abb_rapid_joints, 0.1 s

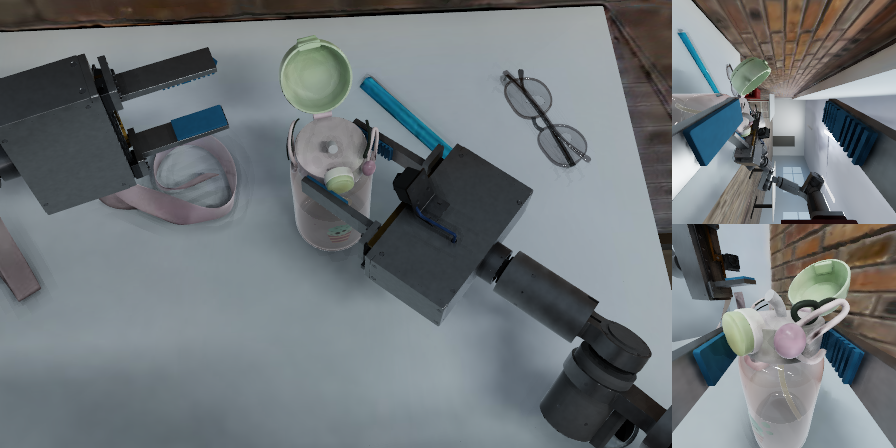R joints 117 -91 42 62 -27 10 -134, 502 -4 139, 65 76 0, 76 -65 0, 67. L joints -114 -81 104 -83 -96 60 -18, 523 111 230, 31 -95 1, 0 1 100, 74. Camera 81 23 870, 44 -2 -90, -6 -100 0
T_ROB_R: MoveAbsJ [117.0,-91.2,42.2,62.4,-27.1,10.3,-134.4], vmax, fine, tool0;
T_ROB_R: g_MoveTo 66.7;
T_ROB_L: MoveAbsJ [-114.4,-80.9,104.3,-83.5,-95.6,59.7,-17.7], vmax, fine, tool0;
T_ROB_L: g_MoveTo 73.7;

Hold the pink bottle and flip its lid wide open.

T_ROB_R: g_MoveTo 74.0;
T_ROB_L: MoveAbsJ [-114.2,-81.0,104.7,-84.1,-95.0,59.1,-18.2], vmax, fine, tool0;
T_ROB_L: g_MoveTo 74.0;
